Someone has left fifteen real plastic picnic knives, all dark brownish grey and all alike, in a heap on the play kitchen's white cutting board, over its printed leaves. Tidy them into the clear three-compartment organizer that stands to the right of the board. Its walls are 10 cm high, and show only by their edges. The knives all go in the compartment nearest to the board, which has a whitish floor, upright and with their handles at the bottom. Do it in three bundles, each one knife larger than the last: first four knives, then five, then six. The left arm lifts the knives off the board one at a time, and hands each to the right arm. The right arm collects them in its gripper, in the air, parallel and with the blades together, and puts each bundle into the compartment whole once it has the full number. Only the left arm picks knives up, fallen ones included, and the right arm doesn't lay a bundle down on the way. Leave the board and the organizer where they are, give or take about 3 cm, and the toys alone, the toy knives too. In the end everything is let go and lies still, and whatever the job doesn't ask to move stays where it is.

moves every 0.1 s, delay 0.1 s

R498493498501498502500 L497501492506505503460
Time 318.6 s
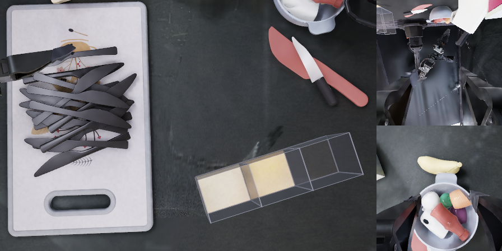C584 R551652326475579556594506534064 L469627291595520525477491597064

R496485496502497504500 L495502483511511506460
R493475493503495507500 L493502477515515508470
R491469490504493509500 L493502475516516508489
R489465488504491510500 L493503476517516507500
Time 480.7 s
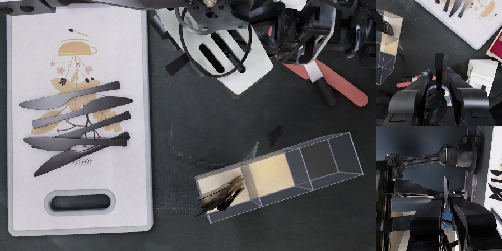C584 R511622287401501512501600500003 L505622279500600500437500577020

L484487492
L473486489
L463495489
L461507490
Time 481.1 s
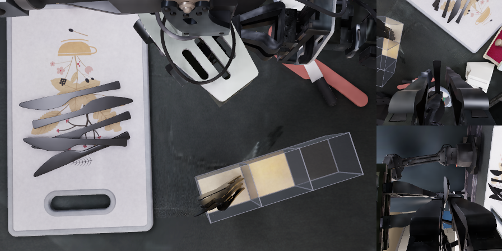C584 R511622287401501512501600500003 L500619277499600500437499578020

L462516492
L463521493
L463524492
L465525492
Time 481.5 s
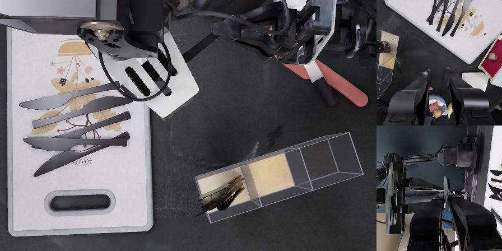C584 R511622287401501512501600500003 L488624274500600500437500578020

L466527492500505501500
L467530492500510501500
L468531493500513501500
L468531492500514501500
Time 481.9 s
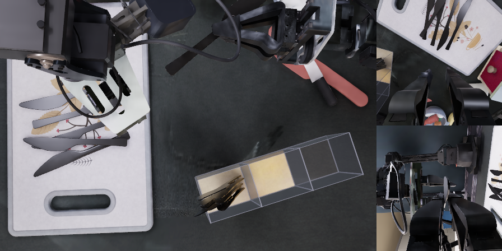C584 R511622287401501512501600500003 L478633271500600500443500582020

L467532492500514501500
L468531492500514501500
L468533492500514501500
L468533493500514501500
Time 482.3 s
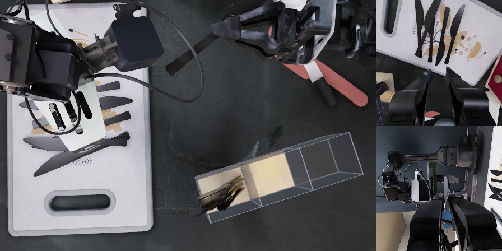C584 R511622287401501512501600500003 L468643268501600500458500591020

L468533493500513502500
L469535493500508502500
L471537494500504502500
L474535495
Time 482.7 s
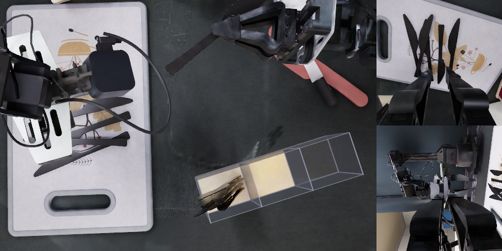C584 R511622287401501512501600500003 L459653265501600500471500596020

L480526497
L485523498
L488522499
L488523500
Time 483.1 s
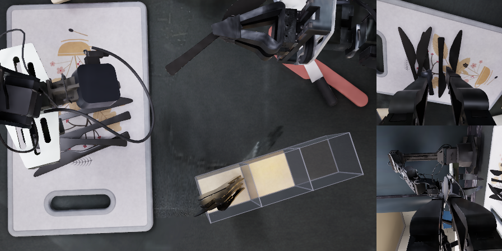C584 R511622287401501512501600500003 L455661264502600500472501596020

L489521500501499503500
L490519500501499503500
L490515500501499503500
L490514501500500503500
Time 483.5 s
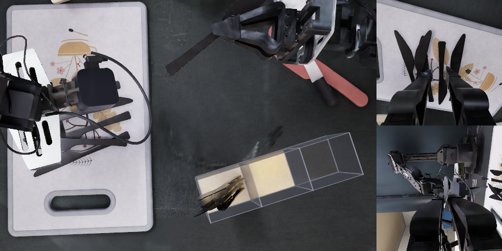C584 R511622287401501512500600500003 L454665263503600500472501596020

L490515501500500503500
L491515501500499503500
L491515502501499504500
L491513502501500504500
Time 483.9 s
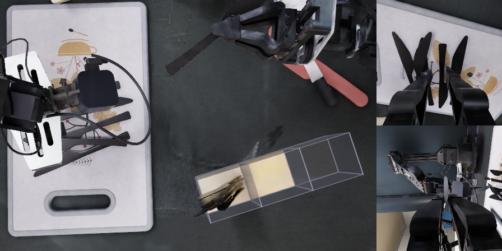C584 R511622287401501512500600500003 L454668263503600500472501596020

L491511502501500503500
L492508502
L491507501500499503500
L491507502500499503500
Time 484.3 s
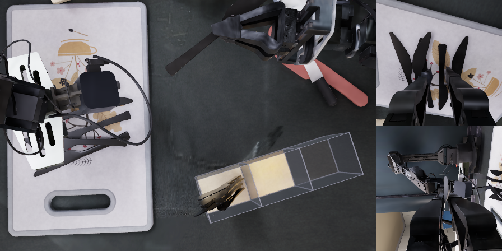C584 R511622287401501512500600500003 L454669263503600500472501596020

L491507502500499503500
L494505502
L496503501
L498502501
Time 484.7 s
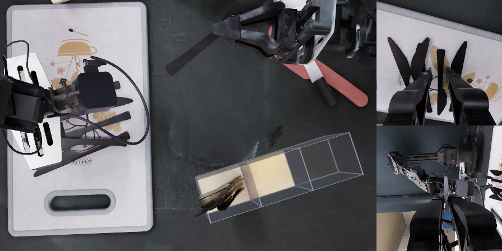C584 R511622287401501512500600500003 L452670263501600500472500596020

hold
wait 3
L499506500
L499513500
L500510500
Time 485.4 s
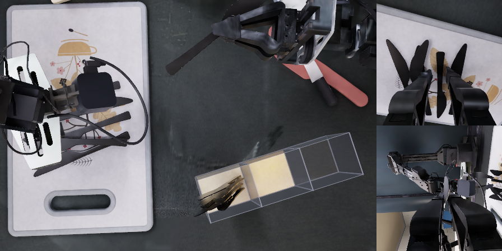C584 R511622287401501512500600500003 L452672263500600500472500596020

L501505500
L501501500500500500487
L501501500500500500487
L501501500500500500493
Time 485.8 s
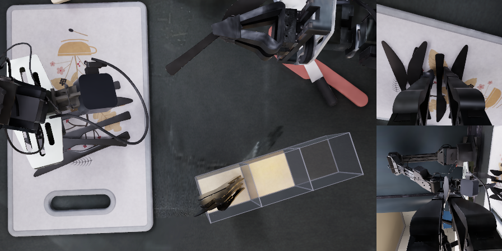C584 R511622287401501512500600500003 L452674264500600501472500596012

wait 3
L500494499
L500487499
L504473500500497500500
L510461501500493499500
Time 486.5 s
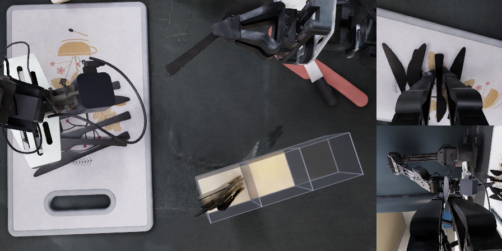C584 R511622287401501512500600500003 L451672264498600501471499596010

L523449504500490498500
L532441508500489497500
L538438512500489497500
L540438515500489497500
